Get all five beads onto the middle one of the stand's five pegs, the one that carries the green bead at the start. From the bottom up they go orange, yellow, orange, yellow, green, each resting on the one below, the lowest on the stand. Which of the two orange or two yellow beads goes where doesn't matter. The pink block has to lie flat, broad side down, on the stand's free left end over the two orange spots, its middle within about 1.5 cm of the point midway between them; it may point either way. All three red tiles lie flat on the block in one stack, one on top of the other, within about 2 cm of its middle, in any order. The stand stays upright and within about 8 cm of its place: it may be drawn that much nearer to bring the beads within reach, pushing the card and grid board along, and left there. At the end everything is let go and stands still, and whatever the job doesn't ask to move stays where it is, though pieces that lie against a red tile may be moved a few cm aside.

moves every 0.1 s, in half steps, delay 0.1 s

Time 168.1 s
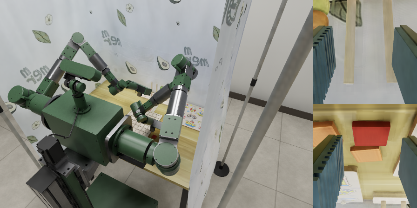C542 R504742473532576557412501548032e535624444 L482718531545562564418501557033e394617512

L392506494516480492500
L389506493516480492500
L388506491516482492500
L388506491517482494500e521522498
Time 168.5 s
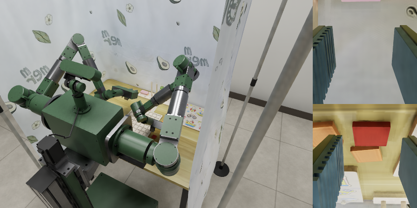C542 R504742473532576557412501548032e537626444 L458719530538550578410500544033e393621514

L389506493517480494500e530532496
R507502514 L391506492518480495500
R513506529498498501500e526504494 L390508491516480496500
R511512526e521510496 L395508492514482497500
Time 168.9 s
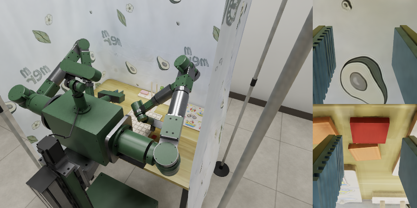C542 R504742475531576557412501548032e538626443 L433720529527537589404501529033e398629515

R511518517 L402508493514484497500
R505512509 L427508492511488499500
R501504502 L448506495507492501500
L474502497504496500500
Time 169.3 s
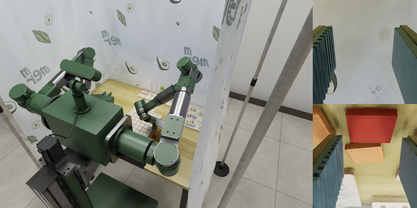C542 R506744478531576556412501547032e540628443 L415721528518528594402501518033e402641516

L495502498e514498488
Le512490489
hold
hold
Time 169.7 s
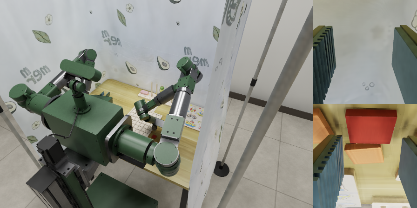C542 R506745478531577556412501547032e540628443 L413722527517527595402500517033e404642515

hold
R501504502
R501508502
R499510503
R499510503
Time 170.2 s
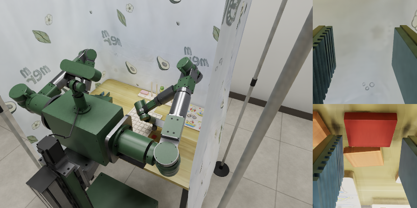C542 R506745479531577556412501547032e541629444 L413722527517527595402500517033e404642515

R500504500
hold
hold
hold
R500500500500500500467
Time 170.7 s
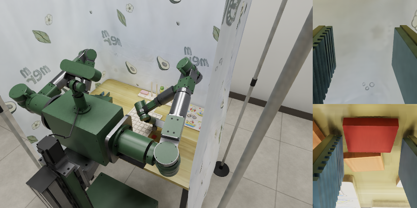C542 R506746479531577556412501548032e541630444 L413722527517527595402500517033e404642515

R500500500500500500467
R500500500500500500477
R500500500500500500477
R500500500500500500477
hold
R500478500
R498454501
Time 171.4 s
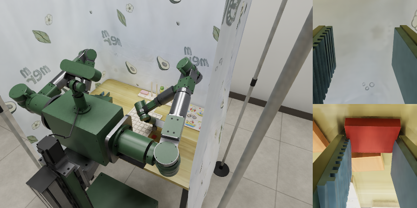C542 R506746479531577556412501547023e541629444 L413722527517527595402500517033e404642515

R491448513
R483452524
R467470546e467470497
R454486564503498501490e453486508
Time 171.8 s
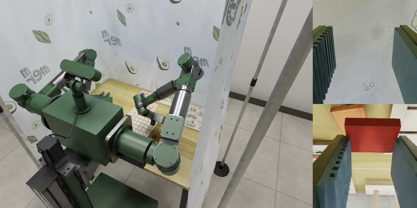C542 R503737483531577556412501547023e539622441 L413722527517527595402500517033e404642515

R438492576
R431496586
R431496589
R431498584498498501490
